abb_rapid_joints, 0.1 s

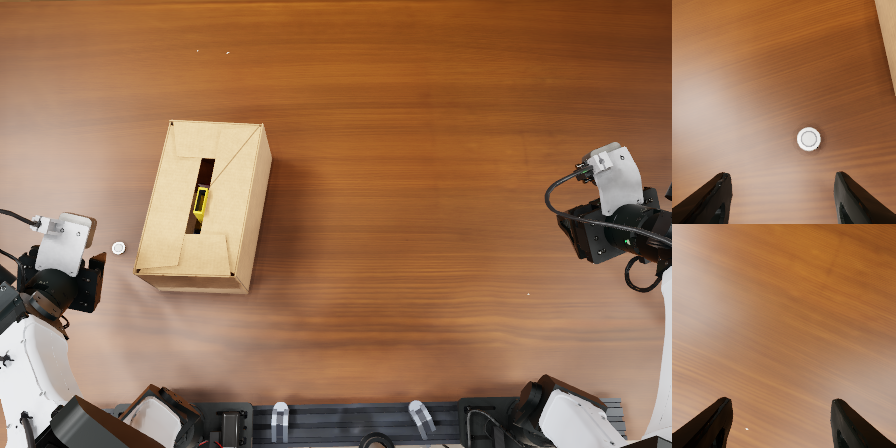R joints -25 69 55 -54 -21 -42, 269 -307 178, 46 18 -87, 35 -94 -1, 49. L joints 49 71 32 -21 29 56, 244 397 99, 65 -1 -76, -21 -96 -17, 51. Camera 32 32 908, 30 -1 -95, -2 -100 0
T_ROB_R: MoveAbsJ [-25.3,69.3,55.5,-53.6,-21.4,-42.4], vmax, fine, tool0;
T_ROB_R: g_MoveTo 49.2;
T_ROB_L: MoveAbsJ [48.7,70.6,31.9,-21.2,28.8,55.8], vmax, fine, tool0;
T_ROB_L: g_MoveTo 51.3;

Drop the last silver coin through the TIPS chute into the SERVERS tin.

T_ROB_R: g_MoveTo 49.9;
T_ROB_L: MoveAbsJ [52.2,80.2,24.9,-6.6,38.7,49.9], vmax, fine, tool0;
T_ROB_L: g_MoveTo 51.8;
